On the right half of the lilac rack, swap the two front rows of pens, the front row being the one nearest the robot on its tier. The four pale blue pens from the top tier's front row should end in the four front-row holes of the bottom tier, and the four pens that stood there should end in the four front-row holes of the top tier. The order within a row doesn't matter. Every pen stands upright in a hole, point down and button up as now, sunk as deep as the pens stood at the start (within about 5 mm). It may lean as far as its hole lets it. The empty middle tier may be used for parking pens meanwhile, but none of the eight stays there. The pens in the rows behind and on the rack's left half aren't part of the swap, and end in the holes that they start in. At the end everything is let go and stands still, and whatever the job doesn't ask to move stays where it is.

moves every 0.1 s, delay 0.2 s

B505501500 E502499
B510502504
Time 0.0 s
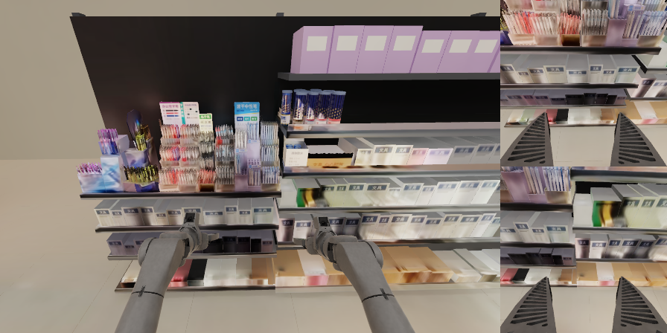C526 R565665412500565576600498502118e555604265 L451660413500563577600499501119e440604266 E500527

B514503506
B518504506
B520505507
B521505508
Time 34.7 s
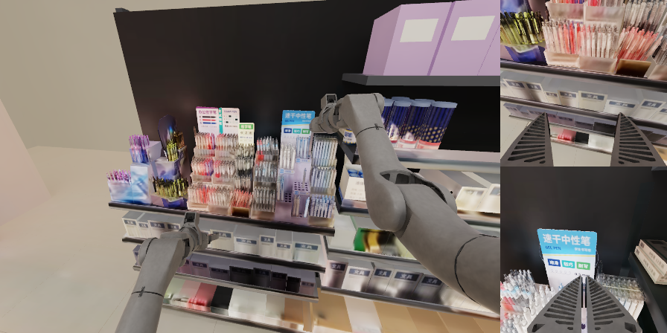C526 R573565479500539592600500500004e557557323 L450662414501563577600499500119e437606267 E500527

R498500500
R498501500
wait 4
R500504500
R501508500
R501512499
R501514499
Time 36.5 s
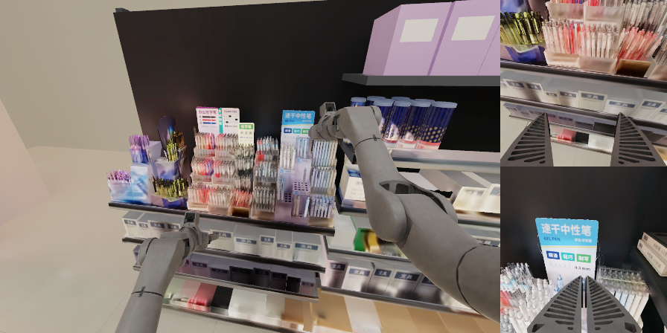C526 R573572479499539592600500501004e557561321 L450662414501563577600499500119e437606267 E500527

R502507499500500501514
R502504499500500501510
R502503499500501501505
R502503499
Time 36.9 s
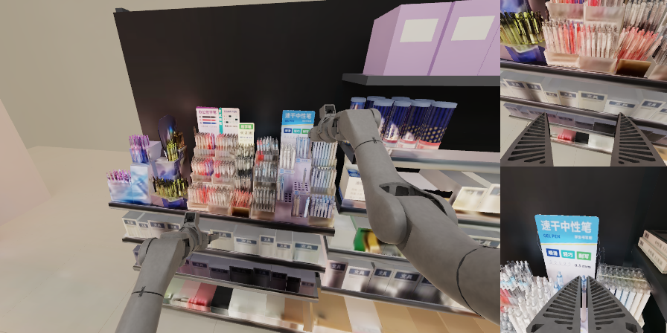C526 R573574479499539592600500501014e557562321 L450662414501563577600499500119e437606267 E500527

R501504499
R502502500
hold
hold
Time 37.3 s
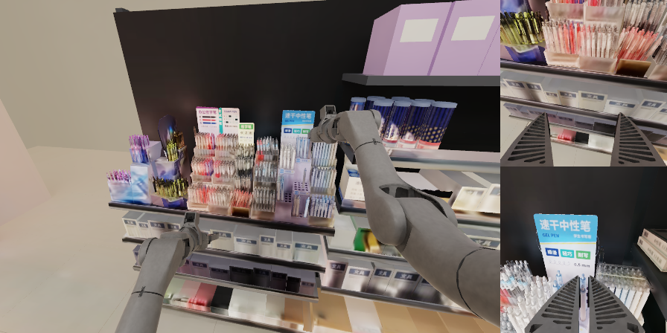C526 R573574479499539592600501501014e557563321 L450662414501563577600499500119e437606267 E500527

R500499494
R500498487
R495501482
R491503480
R487504483
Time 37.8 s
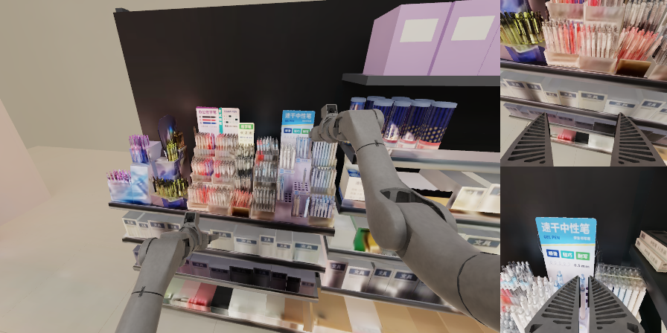C526 R573572476499538593600501500014e557565319 L450662414501563577600499500119e437606267 E500527

R486505487
R488505491
R490505493
R495504496
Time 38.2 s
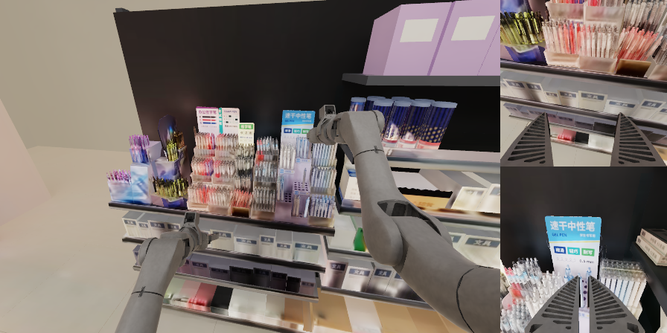C526 R569572470499538593600501500014e555570316 L450662414501563577600499500119e437606267 E500527

R497504498
R499503498
R499503498
R499503499
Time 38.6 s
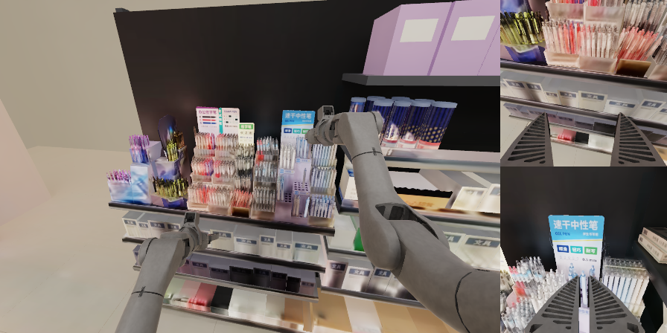C526 R567573469499538593600502500014e554571316 L450662414501563577600499500119e437606267 E500527

R499503499
R500502499
hold
hold
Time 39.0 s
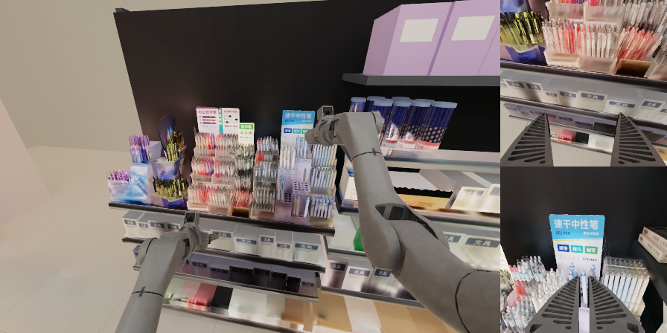C526 R567573469499538592600501500014e554571316 L450662414501563577600499500119e437606267 E500527

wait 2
R500498506
R500496511
R500491518
R500489521
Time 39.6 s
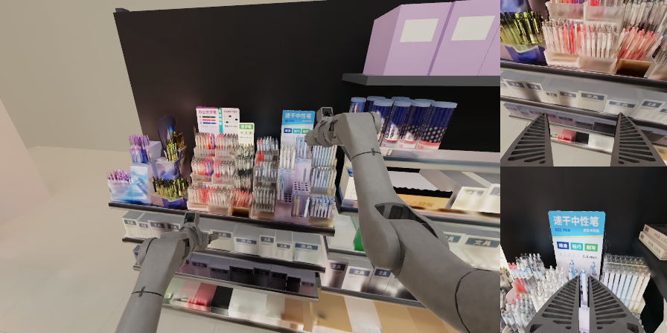C526 R567575470499540592600501500014e554570317 L450662414501563577600499500119e437606267 E500527

R500491520
R500491518
R499492515
R499492512
